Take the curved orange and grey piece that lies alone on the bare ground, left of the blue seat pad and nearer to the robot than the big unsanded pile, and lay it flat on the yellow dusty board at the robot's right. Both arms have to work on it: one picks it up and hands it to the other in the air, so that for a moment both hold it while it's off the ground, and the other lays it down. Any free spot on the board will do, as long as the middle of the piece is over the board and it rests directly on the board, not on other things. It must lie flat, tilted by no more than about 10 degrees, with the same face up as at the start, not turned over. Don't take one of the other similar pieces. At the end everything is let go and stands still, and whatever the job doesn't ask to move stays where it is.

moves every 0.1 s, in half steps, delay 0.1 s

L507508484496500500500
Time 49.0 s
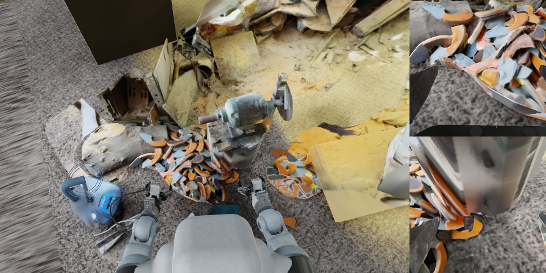C563 R546832360484556581598500520102e590778215 L440834355507556583600502491102e420779204

L514518469490502501500
L523526454486502501493
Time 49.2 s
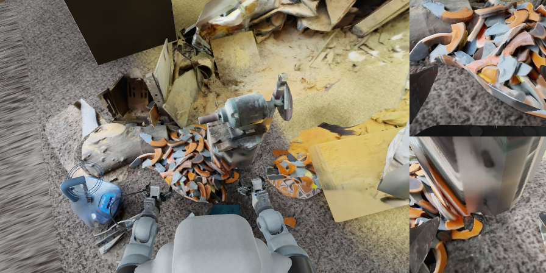C563 R546832360484556581598500520102e590778215 L441836352507559580600501491102e420778202

L526526450486502501493
L528528446486502501491e487482483
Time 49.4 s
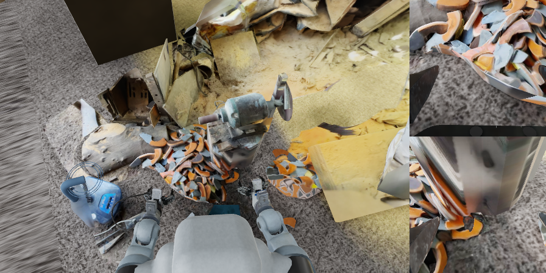C563 R546832360484556581598500520102e590778215 L442838348507562578600502490098e420777201

L526530446484502501495e483482485
L528532446484504501494
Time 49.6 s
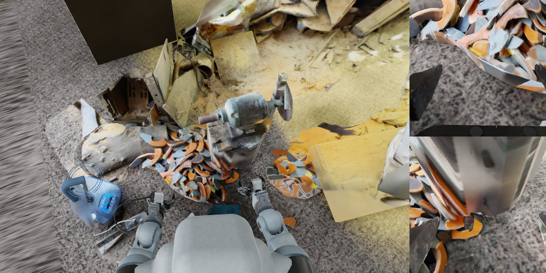C563 R546832360484556581598500520102e590778215 L444841342507567574599501490093e419776199

L528530448486504501500
L526534448484502501493
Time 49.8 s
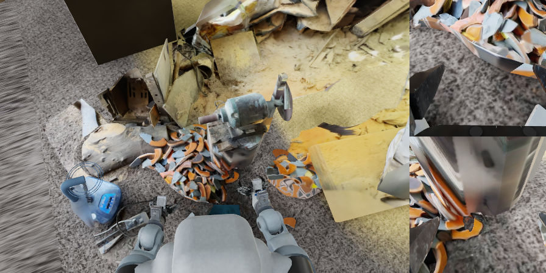C563 R546832360484556581598500520102e590778215 L447845337507571570599501489090e419775198

L526534448484502501495
L526534450484502501493e482490499
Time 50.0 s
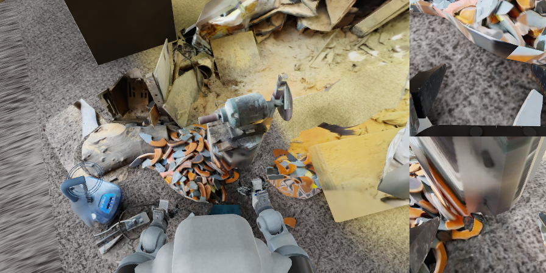C563 R546832360484556581598500520102e590778215 L450849330507576565599501488085e419774196

L524536450484502501495e478490502
L526538452486504501493
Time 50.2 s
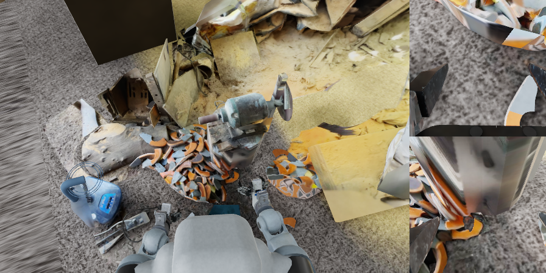C563 R546832360484556581598500520102e590778215 L452852326507579561599500488083e418773196

L524544450484504501495
L522548449482502503493
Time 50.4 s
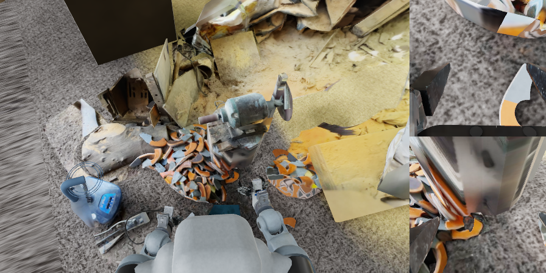C563 R546832360484556581598500520102e590778215 L454856322508582557599500486079e417773196

L520548453484502503495e481502515
L523550458484504501493e462502529
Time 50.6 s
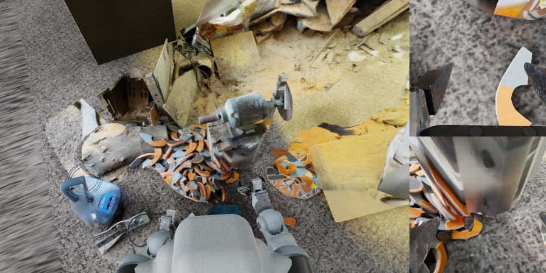C563 R546832360484556581598500520102e590778215 L456860316507585552599500486075e417773197

L517552461484504501495
L510532479492502501500
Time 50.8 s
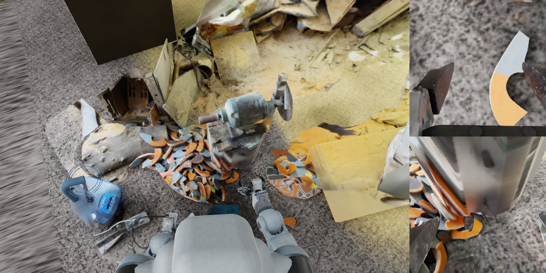C563 R546832360484556581598500520102e590778215 L458866312508588547599499485071e413773199

L507532484496502502495
L507536484496502502500e472502526
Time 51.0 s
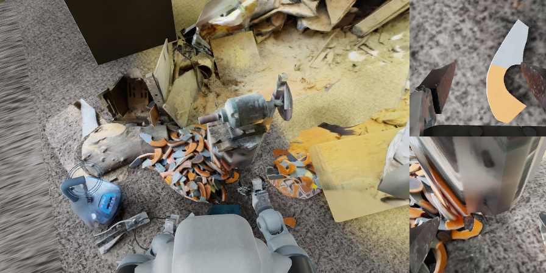C563 R546832360484556581598500520102e590778215 L459869310507589544599499485069e411774202

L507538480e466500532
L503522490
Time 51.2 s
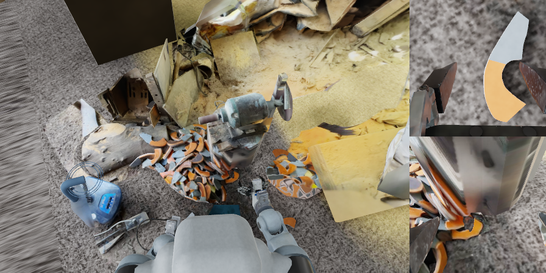C563 R546832360484556581598500520102e590778215 L460873308507590543599500485066e409774204

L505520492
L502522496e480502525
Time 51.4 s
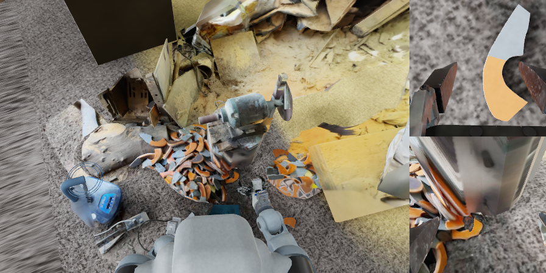C563 R546832360484556581598500520102e590778215 L460875307507590543599499484066e407774205

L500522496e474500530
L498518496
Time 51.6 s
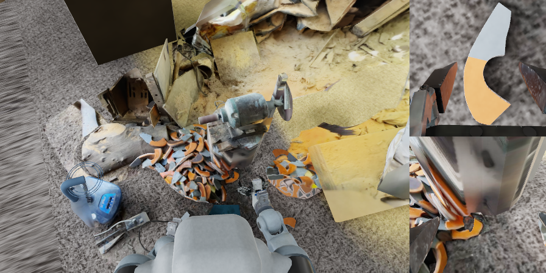C563 R546832360484556581598500520102e590778215 L460876307508590543599499485066e406774207

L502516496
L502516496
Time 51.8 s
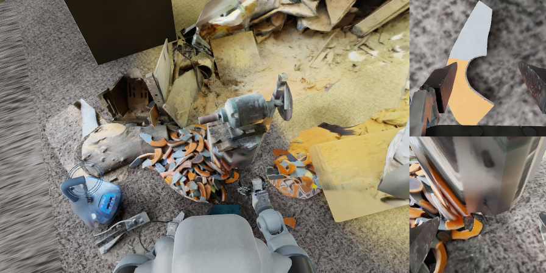C563 R546832360484556581598500520102e590778215 L460878307507590543599500484066e405774208

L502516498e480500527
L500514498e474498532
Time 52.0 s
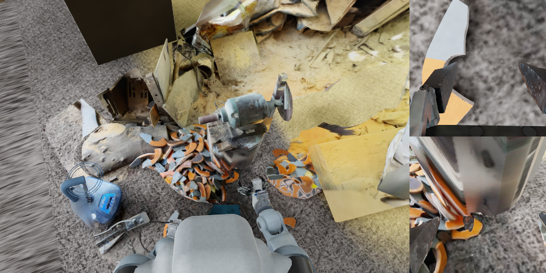C563 R546832360484556581598500520102e590778215 L461880306507590543599499484066e404774209

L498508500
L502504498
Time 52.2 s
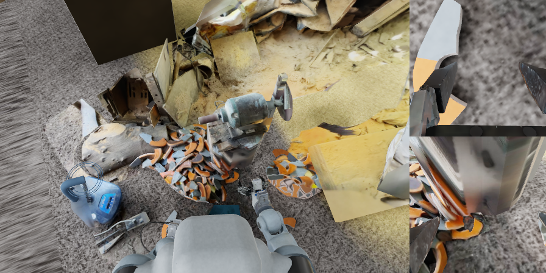C563 R546832360484556581598500520102e590778215 L461881306507590543599499484066e402774212

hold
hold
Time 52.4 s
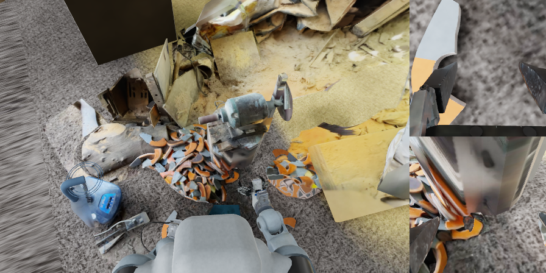C563 R546832360484556581598500520102e590778215 L461881306507590543599499484066e402774212

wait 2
L484498501498498500500
L468496502498496500500
L452494504500494500500
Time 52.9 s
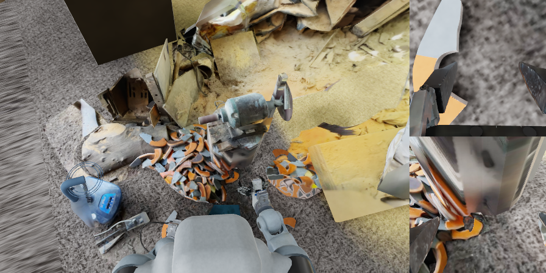C563 R546832360484556581598500520102e590778215 L457881306507591542599499485066e400773212

L448494502500494500500e459472511
L448498502500494500500e457472517
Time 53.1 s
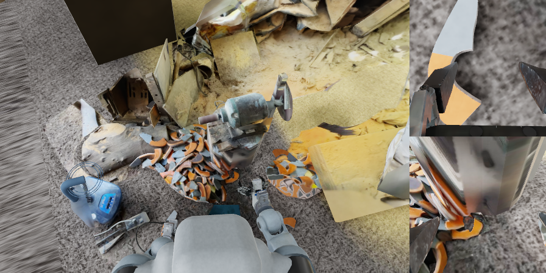C563 R546832360484556581598500520102e590778215 L454881306506591542599499487066e398771212

L459500507
L470502502502498500500
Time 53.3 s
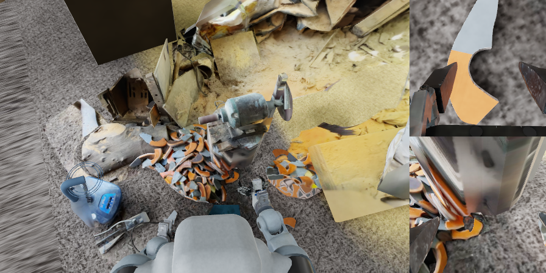C563 R546832360484556581598500520102e590778215 L449881307505591542599499489066e394768214

L478502500
L482504497
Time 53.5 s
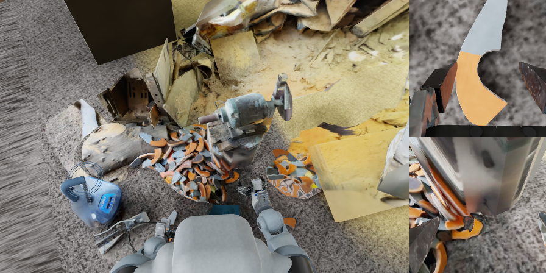C563 R546832360484556581598500520102e590778215 L446881307505590543599499490066e393767214

L484504501498498500500e483490515
L480504501e481490517
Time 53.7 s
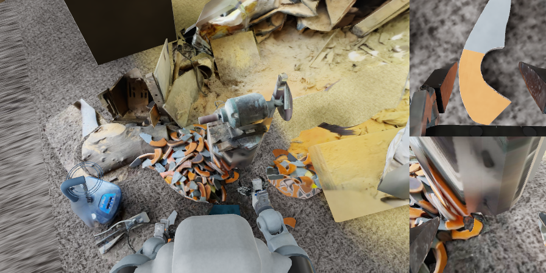C563 R546832360484556581598500520102e590778215 L444881307505590542600499491066e391766215

L484502503
L486504499500498500500
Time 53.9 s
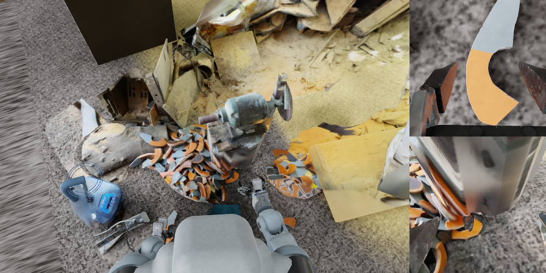C563 R546832360484556581598500520102e590778215 L443881307504590542600499491066e390766216

L486504501
L486504499
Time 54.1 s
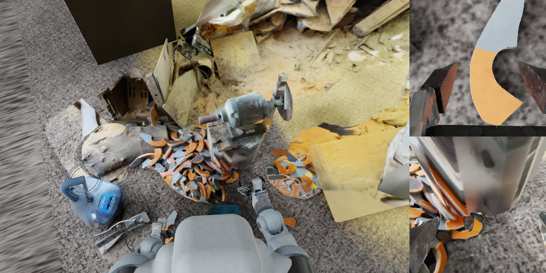C563 R546832360484556581598500520102e590778215 L441882307504590543600499492066e389765216

L490504499
L496502500e492496505
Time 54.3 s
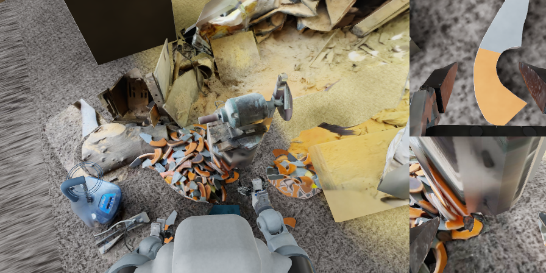C563 R546832360484556581598500520102e590778215 L440882307504590543600499492066e389765216

Le494496506
hold
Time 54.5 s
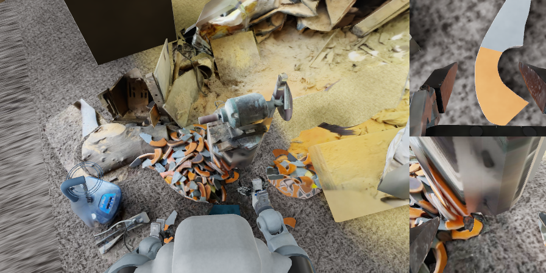C563 R546832360484556581598500520102e590778215 L440882307504590542600499492066e389765217

hold
hold
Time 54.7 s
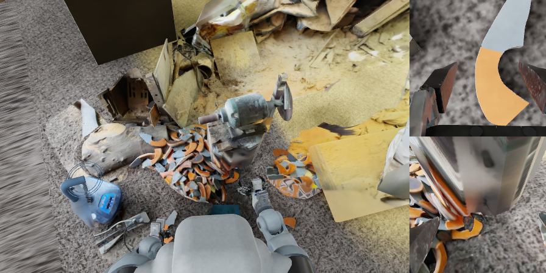C563 R546832360484556581598500520102e590778215 L440882307504590542600499492066e388765217

L500512500500500500493
L500526502500500500493
L500532502500500500491
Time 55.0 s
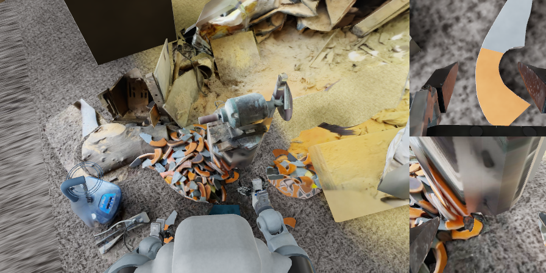C563 R546832360484556581598500520102e590778215 L440884307504590543600499492060e389766217

L500532502500498500495
Re516494507 L500524500500500500495
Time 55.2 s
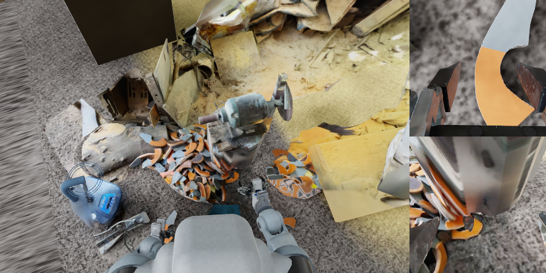C563 R546832360484556581598500520102e591778215 L440888308504590543600499493056e390767218

Re520494507 L500518498
L498510500500500500460
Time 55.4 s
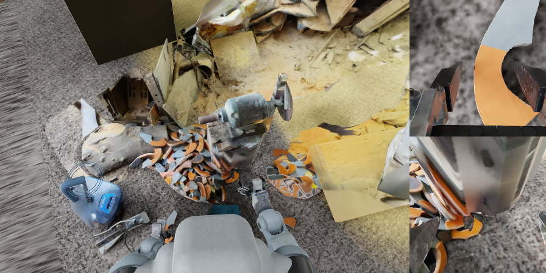C563 R546832360484557581598500520102e591778215 L440889308504590543600499492055e391768218

L502504500500500500460
L502500500500500500460
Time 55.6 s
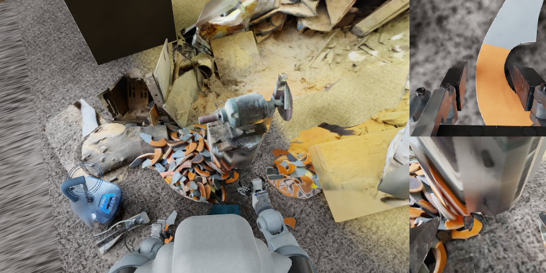C563 R546832360484557581598500520102e592778216 L440890307504590543600499492037e391768218

L502500500500500500470
L502500500500500500470
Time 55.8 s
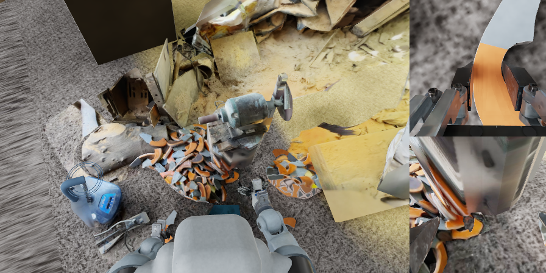C563 R546832360484556581598500520102e592778216 L440890307504590543600499492030e391768218

L502500500500500500470
R493500489498492498500 L502474500
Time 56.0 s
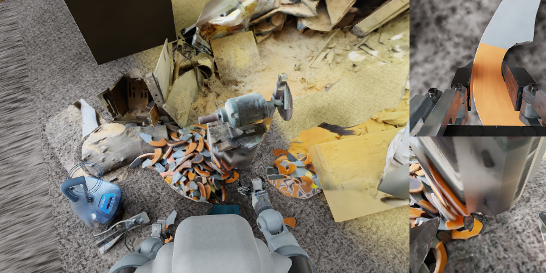C563 R546832360484556581598500520102e593778216 L440890307504590543600499492030e391768218

R485500481498484496500 L502448500
R482500473496480496495 L504428504
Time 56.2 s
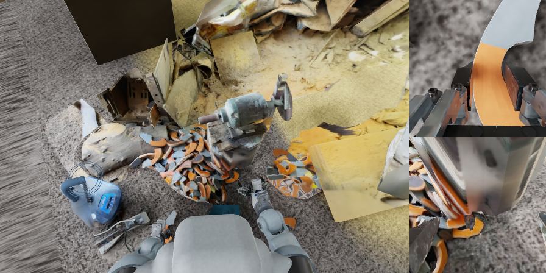C563 R545832359480557580597498525102e596776216 L439886307503591542600500492030e390766217

R480500470496478494495 L504422504
R484500477498482496500e547472514 L506438504
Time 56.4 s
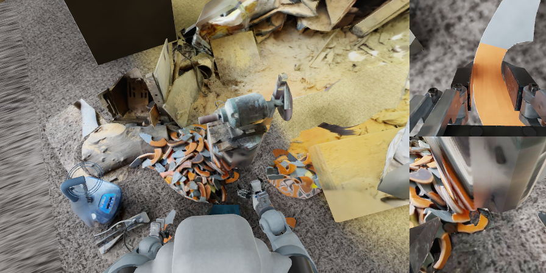C563 R543832357476558578595497531099e599774217 L439880307503591542600500493030e388764217

R480502474496480496495e553468518 L514444507502510496490e465466515
R476502466494476494500 L520440507502518496490e454456527
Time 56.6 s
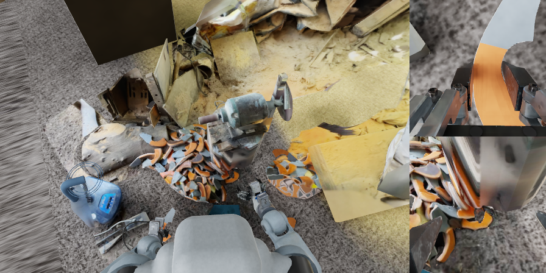C563 R542832354472559576593496538097e604771218 L440874307504590542600499491030e385760217

R472500466496474494494 L531440518506528496490
R472500466496472494500 L547448520506534494490
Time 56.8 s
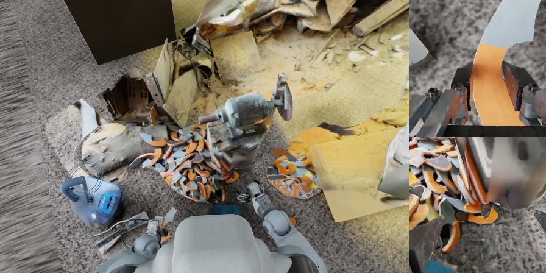C563 R539832351466561572589495546094e609768220 L441869308508590543599499484030e380756220

R473502464497472492495e550464532 L549458522504536494490
R474502468497472492500 L552462524504536494490
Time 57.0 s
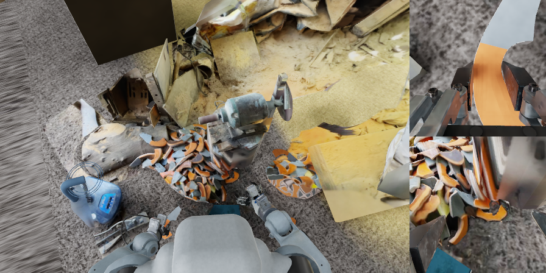C563 R536832347461563567584493555091e613765222 L446864310516589543596497471030e377753223

R468502468494472494495 L554468528506536496490
R472500470496474494500 L556472526506536496490e484494555
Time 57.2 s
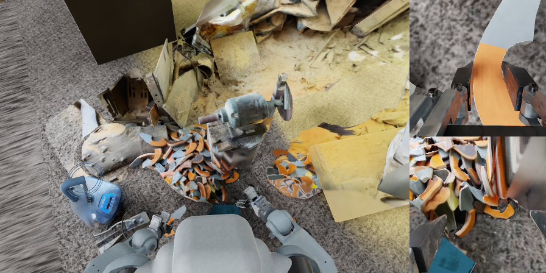C563 R533833344456565562577492563088e618761226 L451861313523588542591496458030e375752227

R470500470496474494495 L558476526504534494490e486496559
R470504470496472494500 L558478528506536496490
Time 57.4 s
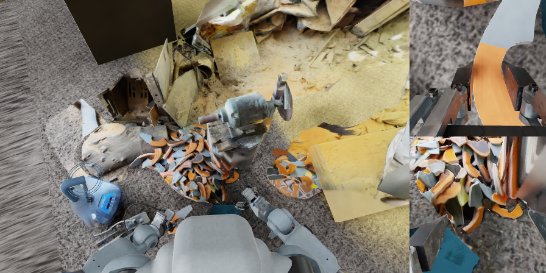C563 R530833340451568555569492572085e621759230 L459857316532586539583495444030e374752233

R470502472496472494495e529478548 L554484528506536496490
R470504474497474492500e524482550 L554486528504534496490
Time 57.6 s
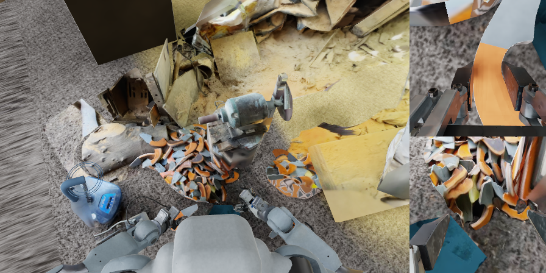C563 R527833337448569550563491577083e623757233 L464856317536585538577496436030e374752237

R468506474497472492494 L552488530504534496490
R466504473496472494500 L556488530506534496490e505510563
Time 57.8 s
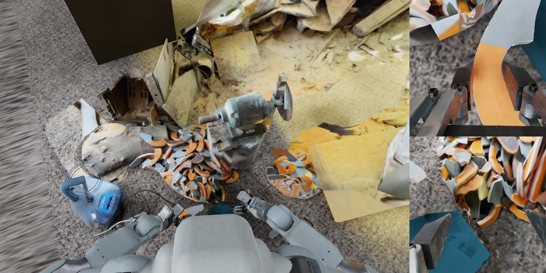C563 R523834333444572542552491585079e626756239 L471854321544584532565495424030e375754243

R472508478496474494494 L554490532506534496490e507510567
R470510478496474494500 L556490530504536496490
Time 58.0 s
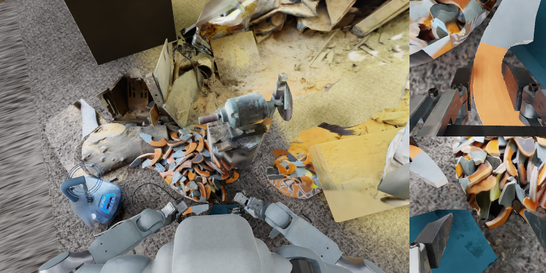C563 R521834331443573537546491588077e626756242 L475853323548583530558496418030e375755248

R483506489498484496500 L531494520502520498490
R485504491498486496500 L525496520504516498490
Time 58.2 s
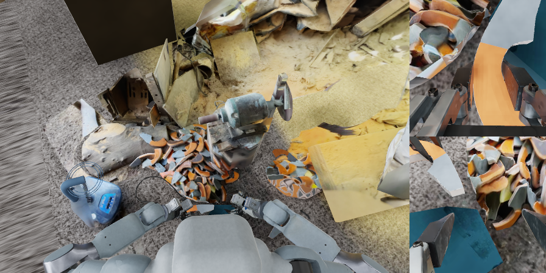C563 R518835329441574532538491592074e626756245 L481852325552582525548497412030e376756253

R483508487498484496500 L533498514504522498490
R481506489498484496500 L535494519502520496490
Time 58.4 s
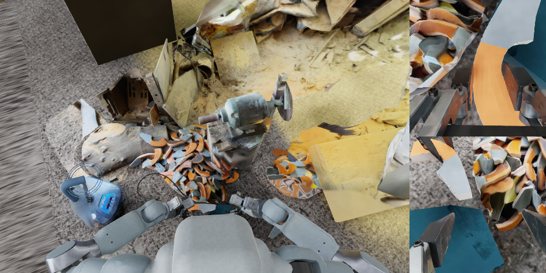C563 R516836328441576527532491594074e626757248 L485852327554581522540498408030e378758257

R488506493498492498500e502498526 L517498513502510498490
R490504497498494498494e502498524 L513500511502508500490
